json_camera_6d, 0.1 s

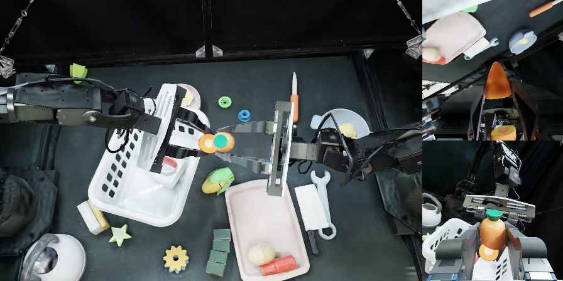R 18 3 561, -99 -10 12, 10 -99 -3, 29. L -9 4 636, 72 25 65, 29 -96 5, 26. Camera 791, -2 -44 -90
{"right": {"position": [0.018, 0.003, 0.561], "rotation": [-0.118, 0.013, -0.993, 0.100, -0.995, -0.025], "gripper": 0.029}, "left": {"position": [-0.009, 0.004, 0.636], "rotation": [-0.632, -0.150, 0.760, 0.285, -0.957, 0.048], "gripper": 0.026}}

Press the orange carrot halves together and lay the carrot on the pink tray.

{"right": {"position": [0.012, -0.001, 0.555], "rotation": [-0.095, 0.015, -0.995, 0.131, -0.991, -0.027], "gripper": 0.018}, "left": {"position": [-0.003, 0.001, 0.615], "rotation": [-0.592, -0.147, 0.792, 0.278, -0.960, 0.029], "gripper": 0.015}}
